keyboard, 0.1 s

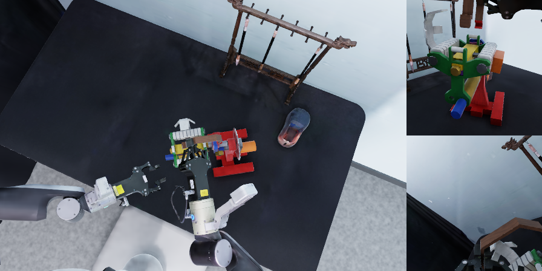R -28 710 154, -16 -7 98, 67 73 16, 4. L -137 907 102, 88 23 41, 43 -2 -90, 37. Camera 1029, 0 97 24, 100 0 0

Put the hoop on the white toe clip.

R> a3 f3 x4
